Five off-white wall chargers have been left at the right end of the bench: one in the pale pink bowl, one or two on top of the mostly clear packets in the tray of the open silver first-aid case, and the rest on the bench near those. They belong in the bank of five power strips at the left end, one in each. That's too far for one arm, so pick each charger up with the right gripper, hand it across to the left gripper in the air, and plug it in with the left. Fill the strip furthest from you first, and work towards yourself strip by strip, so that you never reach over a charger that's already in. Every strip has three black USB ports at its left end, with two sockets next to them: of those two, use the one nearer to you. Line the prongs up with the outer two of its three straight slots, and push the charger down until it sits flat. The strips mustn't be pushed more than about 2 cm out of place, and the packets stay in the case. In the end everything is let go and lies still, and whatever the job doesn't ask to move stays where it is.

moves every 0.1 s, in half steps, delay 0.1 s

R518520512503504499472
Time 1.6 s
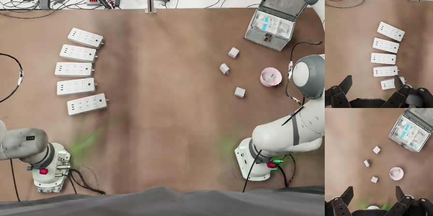C571 R622680431503600492599498513088e627639323 L363683430497600502600503508088e363637312

R538538523504510498472
R551552529505512496474
R544546527505512496484
R539542528507510497494
R543544529506510499500
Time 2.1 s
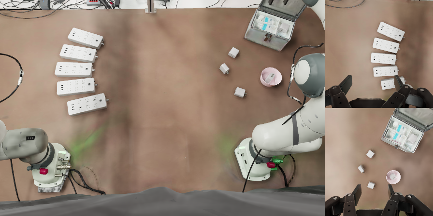C571 R632690437504600495600496504060e629639324 L363683430497600502600503508088e363637312

R546548528506512499500
R543546529506512499500
R542544528507510497500
R543544526505510496500
R544546527507512497500
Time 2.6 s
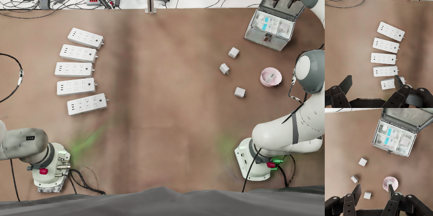C571 R643702445506600499600494493060e631640326 L363683430497600502600503508088e363637312

R543546529506512499500
R544544527506512499500
R543544529506512499500
R542544530506510499500
R543546529506510499500
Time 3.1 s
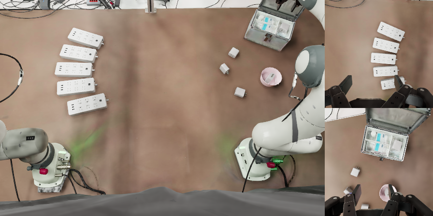C571 R655714452507600503598493482060e633642331 L363683430497600502600503508088e363637312

R543544529506512499500
R542544528506512499500
R542544528507510500500
R542544530507510500500
R543544529506512499500
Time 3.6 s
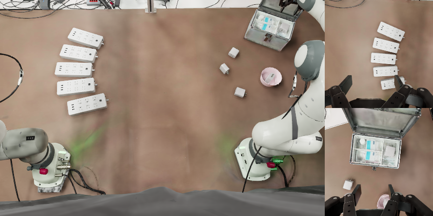C571 R667726459509599507596493471060e636646337 L363683430497600502600503508088e363637312

R542544530506512499500
R541544532507510500500
R543544529507510500500
R542544528506512499500
R541546529506512499500
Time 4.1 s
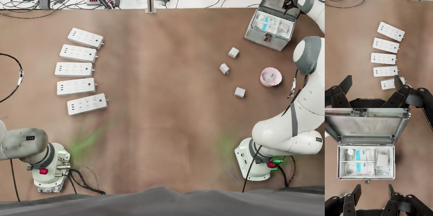C571 R679738466511599512592494461060e640652344 L363683430497600502600503508088e363637312

R538548530507512500500
R539550528507510500500
R521526516504506501500
R514524514502504501500
R516526513502506501500
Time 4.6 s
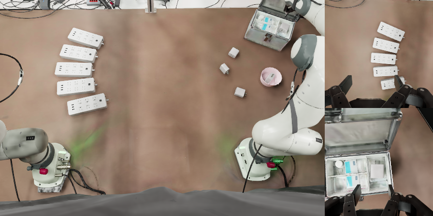C571 R687749472512598515588496453060e643658350 L363683430497600502600503508088e363637312

R521538516503506499500
R513524513
R503512507
R502512504
R502522504
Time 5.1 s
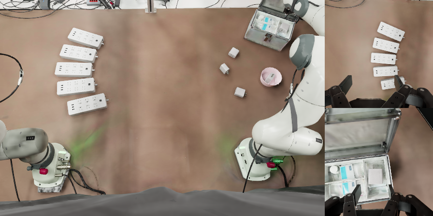C571 R690755474513598516587497450060e644661353 L363683430497600502600503508088e363637312

R504520505
R504512505
R502510504
R503514507
R503514507
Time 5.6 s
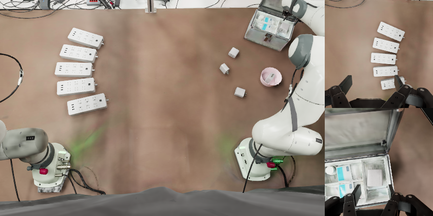C571 R691760474513598516587496450060e644663355 L363683430497600502600503508088e363637312

R502508504
hold
hold
hold
R503522507504500505500
R506544513504500508500
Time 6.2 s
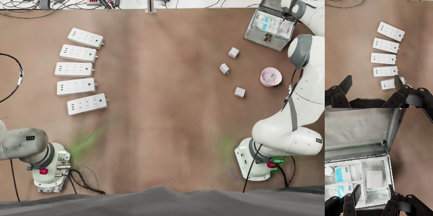C571 R691762475513598516587497450060e645665356 L363683430497600502600503508088e363637312

R508540510504498505500
R504530512502498504500
R498520511
R503528507
R506528506
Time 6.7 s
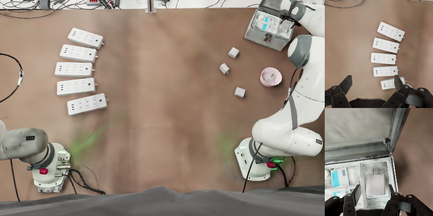C571 R692771477509598518587502451060e647669358 L363683430497600502600503508088e363637312

R501518506
R501514506
R501516506
R501512506
R502510504
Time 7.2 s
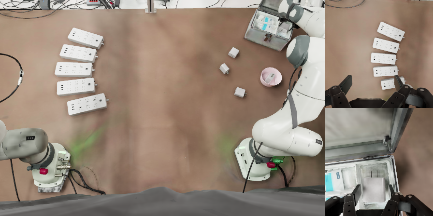C571 R693775478509598518587501451060e648672360 L363683430497600502600503508088e363637312

R502510504
R502514504
R499510504
R499504502
hold
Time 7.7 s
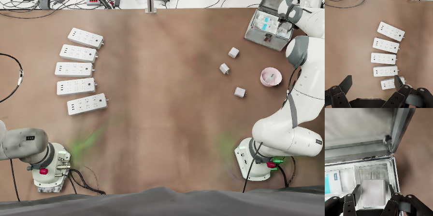C571 R693777479509598519587502451060e648674361 L363683430497600502600503508088e363637312

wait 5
R500504500502500501460
R500504500502500501460
R500504500502500501460
R500496500500500500460
R500496500500500500460
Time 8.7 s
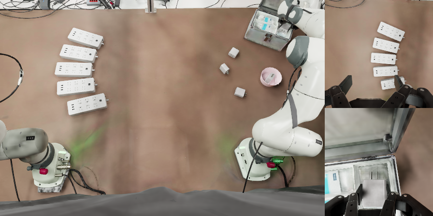C571 R693778479508598519587502451049e649674361 L363683430497600502600503508088e363637312

R500496500500500500460
hold
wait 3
R499470497 L521508497501500496460
R497440493 L541514496500500493460
R497424491 L552518494501500491463
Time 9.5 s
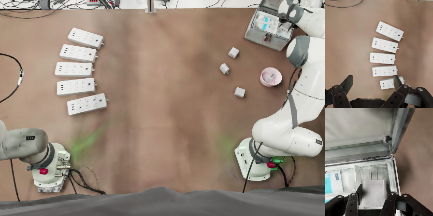C571 R693774479508598520587503451049e648672360 L366684429499600502600501507080e363636312

R487432487 L549518494501500491473
R480444487499502502490 L548518493501500491482
R477442485 L547518495501500491492
R466448480498506503490 L549516494501500491500
R451464477498510506490 L548516493499500490500
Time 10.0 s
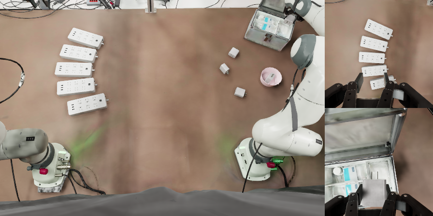C571 R688756476507598519586504450049e646663354 L379688428507600502600493507048e365636310

R441474477498510506490 L548518493501500491500
R441480477498510506490 L547518495501500491500
R440486475497512508490 L548518493501500491500
R437492475497510508490 L548516493501500491500
R434494476498510506490 L548518496501500491500
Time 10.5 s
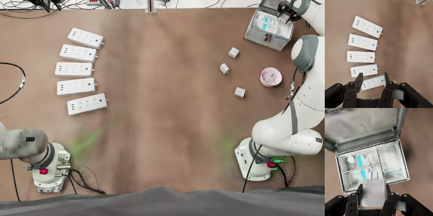C571 R673750470502599516581508442049e640655347 L391692427515599502599485506048e366635308

R434496476498510506490 L548516493501500491500
R436500477498510506490 L547516495501500491500
R437500480500510507490 L548516493502498489500
R435498479499510509490 L549518494501498488500
R434498476497510508490 L548518493499500490500
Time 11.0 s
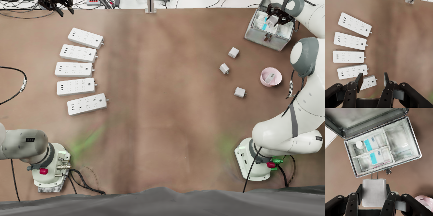C571 R656749464497599514575512434049e635649342 L404697425523597503597477506048e367635306

R436498477498510506490 L548516493501500491500
R433498477498510506490 L550516497501500491500
R435498479498510506490 L547518495501500491500
R435498479497510508490 L547518495501500491500
R436500477497510508490 L549518494501500491500
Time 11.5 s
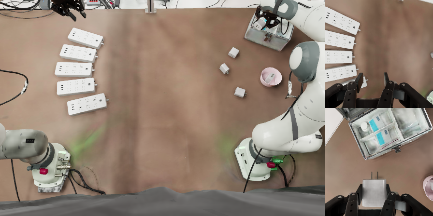C571 R638749458492599512568515428049e631646336 L416701424531595503595469506048e368635306

R436498477498510506490 L549518494501500491500
R436496477497510505490 L548516496501500491500
R433498477496510507490 L548518496499500490500
R436500477497510508490 L548518496499500490500
R435498479498510506490 L548518496501500491500
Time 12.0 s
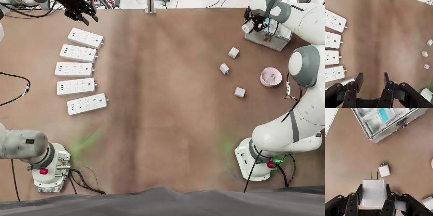C571 R621748452487599510560516421049e628643332 L429706422539592502592461505048e370635306

R433498477498512506490 L548516496501500491500
R435498479496512507490 L548516496501500491500
R438500478496510507490 L547518498501498491500
R438498478496510507490 L548518496502500489500
R433496477498510506490 L549518494501500488500
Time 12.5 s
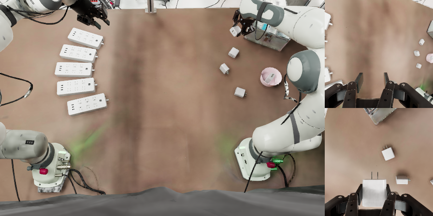C571 R604748446482598508551516416049e625641329 L442710421546589503589454505048e371635307

R435496479498510506490 L548518496499500490500
R435498479496510507490 L547518498501500491500
R437500480496510507490 L548516496501500491500
R435498479496510507490 L547516495501500491500
R435498479496510507490 L548518496501500491500
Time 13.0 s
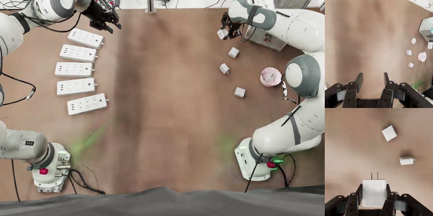C571 R586747440477597506542515411049e622640326 L454714419553585503584447505048e373636309

R435498479496510507490 L550518497501500491500
R437498480497510505490 L548518496502500489500
R435498479497510505490 L547516498502500489500
R435498479496510507490 L547518495501500491500
R435498479496510507490 L549518494501500491500
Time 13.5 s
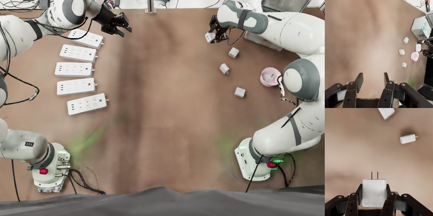C571 R569747434472596504534513407049e620640325 L467719418560580503580440504048e375638313

R437500480496510507490 L550516497499500490500
R434498480496510507490 L547516498499500490500
R434500480494510506490 L547518498501500491500
R436500481494510506490 L549518499502500489500
R433498482496510507490 L548518496502500489500
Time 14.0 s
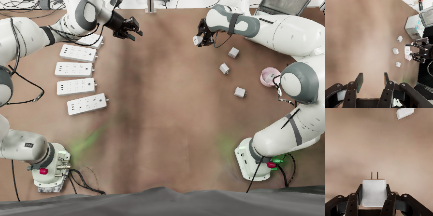C571 R552746428467594501525510404049e617640324 L479723416566575503575434504048e377640317

R433498482496510507490 L547518498501500491500
R434500480494510506490 L549518499501500491500
R433500482494510506490 L549518499501500491500
R433498485494510506490 L548522500501500488500
R434498483494510506490 L546520499501500488500
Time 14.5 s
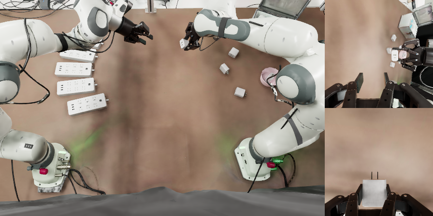C571 R534746422462593499516506401049e613641325 L492728415572569503569428504048e380643323

R439498484497510505490 L543518500501500491500
R461500491498506503490 L526512500
R471500493498504503490 L521510502
R472500496496504502490 L517512504501500498500
R467498492496504502490 L522516503
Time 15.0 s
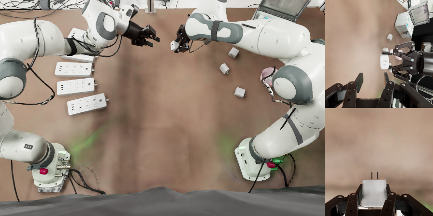C571 R523746418459591498510502401049e610642326 L499732415575566503565425504048e382646328

R471500493498504503490 L519514503
R482500498 L512506503
R485500497499504502490 L508506503
R483500496 L509508501
R482500498 L511508502501500498500
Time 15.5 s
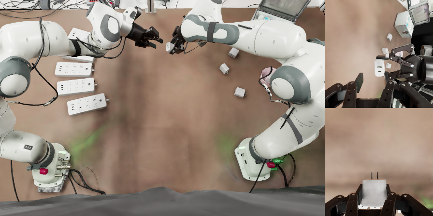C571 R517745416458591497507501400049e609643326 L503735415576565503565424503048e384649330

R484502499499502502490 L511508502
R486502500 L508506503
R492498502 L506502502
R496498502
hold
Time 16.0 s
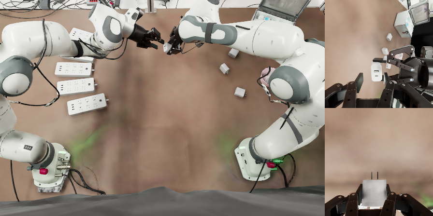C571 R514745415457590497506500400049e608643327 L505736415576565504565424503048e385650332

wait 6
L518508498499498497500
L532516495
L529516495
L521512502501498498500
L514508504
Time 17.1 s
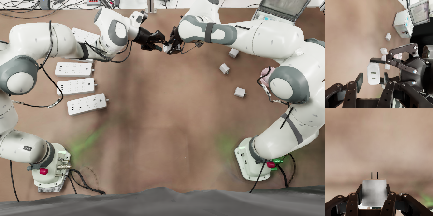C571 R514745415457590497506500400049e608643327 L510739414577563505563423504048e387652334

L519514500
L517514499
L511508502
L503504502
L505506503
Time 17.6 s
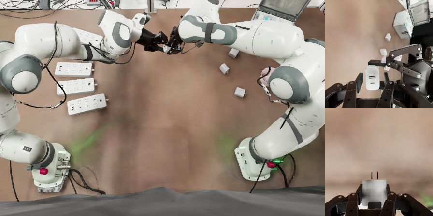C571 R514745415457590497506500400049e608643327 L514742414578563505563422504048e389655336

L509508501
L511512502
L508508503
L502502501
hold
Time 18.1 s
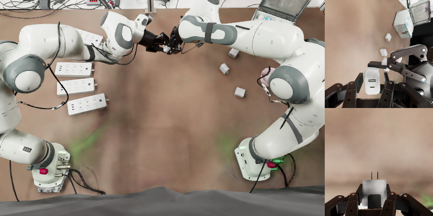C571 R514745415457590497506500400049e608643327 L516744415578563505563422504048e391656337

hold
hold
L498500499499500502460
L498500499499500502460
L500500500500500500460
L500500500498500499465
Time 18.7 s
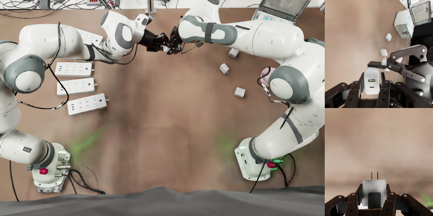C571 R514745415457590497506500400049e608643327 L516744415577563505563423504032e391656337

L503500499498500499471
L503500499498500499471
L502498501501500498471
hold
R500500500500502500515
R500500500500502500515
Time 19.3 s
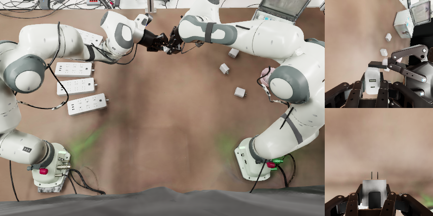C571 R514745415457590497506500400049e608643326 L515744415577563505563422504029e390656336

R522468500500502500515 L467472500
R543434500500500500510 L430448497
R568438495497502498500 L408452501506508506490
R573472491496506495500 L418476504512514510490
R562504493497506493500 L442498512514514512490
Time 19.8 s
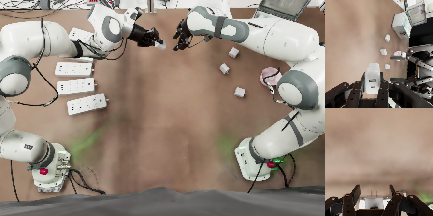C571 R523735415458591497504499400064e613639320 L503735416577564505564423499029e384649331

R561504495497506493500 L437504516516514513490
R569500493497508493500 L430500519516518515490
R569508493497508493500 L433504518513516513490
R566512491497506493500 L436510520514516512490
R566512491497506493500 L436512525516518513490
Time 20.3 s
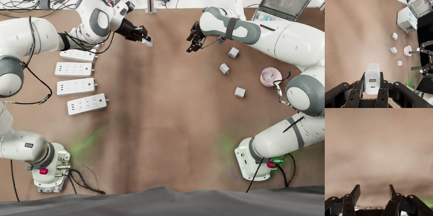C571 R539737414462593498497497400064e617637314 L487735421570571504570432479029e379646328

R567512494497508493500 L438512521514516514490
R566514491499508494500 L437512523513518513490
R566516491497508493500 L436514525516520513490
R568514492497506493500 L437516526513518513490
R567512494499506494500 L439514527513516513490
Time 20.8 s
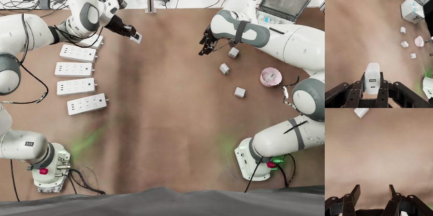C571 R556740412467594498490494401064e621635310 L471738428563578504572444458029e376646329

R566514491499508494500 L440516525513520513490
R566516491499508494500 L440516525511518512490
R565514493497506493500 L436518527511520512490
R567514494497506493500 L439516527513522513490
R565514493497508493500 L442516526511518512490
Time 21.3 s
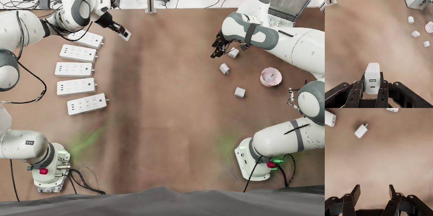C571 R572744411471596498484493402064e623634306 L457742435555584504568458440029e373647331

R566512491500508493500 L439516527508518513490
R566514491500508493500 L437518526510522514490
R566514491499508494500 L439516527508520513490
R565514493499506494500 L438514528509520511490
R567514494498506492500 L437516526510522514490
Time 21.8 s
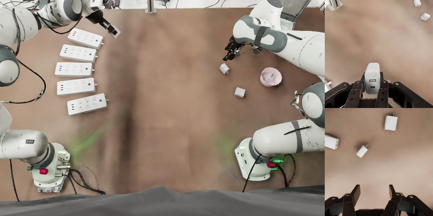C571 R589748409476597499476493403064e626634302 L441746442546588503559472424029e371649334

R565514493497508493500 L440516525508520513490
R565514493499508494500 L439516524507520512490
R568514492499508494500 L436516527508522513490
R564514490500508493500 L437514526508520513490
R563514491500506493500 L440514525507522512490
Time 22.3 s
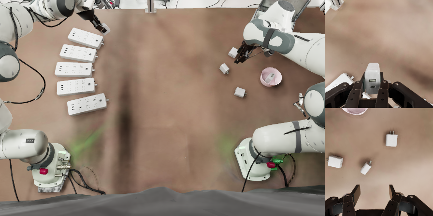C571 R606751407481598499469493405064e628633301 L426750449538593503545484412029e368652338

R565514493500506493500 L437516526506524513490
R566514491499508494500 L436516527506520513490
R566514491499508494500 L439514527506520513490
R566514491500508493500 L437514526506524513490
R565514493500508493500 L439514527504522512490
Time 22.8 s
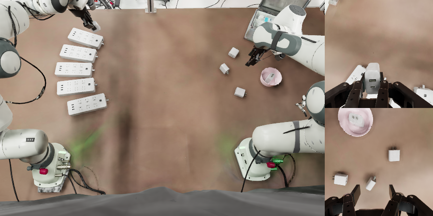C571 R622755406486599499463494407064e629633300 L411753456528596502527495404029e365655342

R565514493499508494500 L436516527502522511490
R565514493499508494500 L437516526503524514490
R565514493499506494500 L440514525504522512490
R565516493500506493500 L440518525504522512490
R567516494500508493500 L436522525503524514490
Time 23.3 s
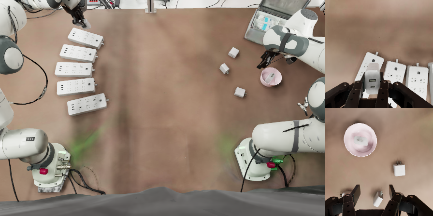C571 R639759404490600499456495410064e631634301 L396757463519598501506500400029e363661348

R565516493500508493500 L440520525501522513490
R562518493499508494500 L443526525499522512490
R565520493499508494500 L440532525501524513490
R565520493500508493500 L444532523501522513490
R563524496500506493500 L453540520501522513490
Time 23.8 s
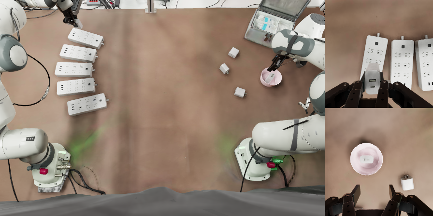C571 R655763402496600500449497414064e633634304 L382764470509600500484502401029e361669353

R557528494500506493500 L461548515501524513490
R557532494499508494500 L468554512499520512490
R534518496 L479530510500510507490
R512518501 L488520504
R504524501 L494522498
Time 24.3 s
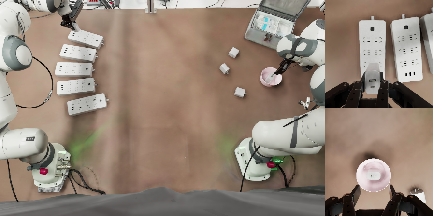C571 R667769401499600500445499417064e635635310 L375775473502600500469501405029e360676357

R508532498 L492534497
R508526498 L494530501501502503490
R508514498 L493518500
R506512499 L494514498
R506514499 L493516500
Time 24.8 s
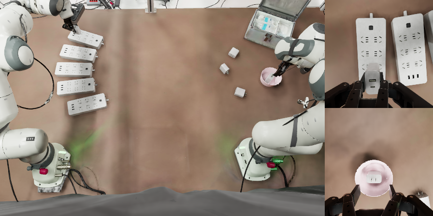C571 R668775401500600499445499416064e636636314 L375781473502600500467500405029e360678358

R506514499 L493516500
R506514499 L493514500
R504512498 L493512500
R503508499 L496508499
L496504499
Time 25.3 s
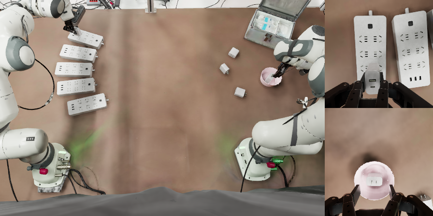C571 R669778401500600499445499416064e636637316 L375785473502600500467500405029e360680359

L494500498
L493500500
L493498500
L496498499
hold
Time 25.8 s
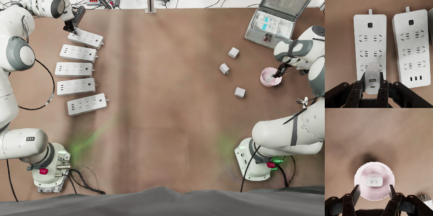C571 R669778401500600500445499417064e637637317 L374785473501600500467500405029e360680359

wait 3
R499512502 L499508497500502500490
R498524503 L498518496499504497490
R496532507500502500500 L498518499
R496530507 L499514504
R497524508 L505506503
R497524508 L509504501
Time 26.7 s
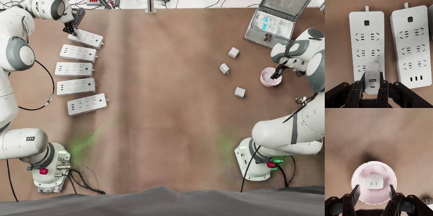C571 R668784402500600499444499417064e637639322 L373787473501600500466500406029e359680360

R496524507 L509506501
R497524505 L510506499
R498522503 L507506500
R501522503 L504504501
R499520502 L499502502
